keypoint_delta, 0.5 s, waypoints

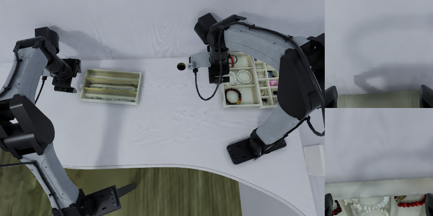R 174 691 350, 17 98 6, 0 -6 100, 97. L -378 713 325, 1 100 4, 13 -4 99, 83. Camera 749, -5 96 28, 100 5 0

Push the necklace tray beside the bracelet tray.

R500500500500500496500500504 L519498500499495506500503515
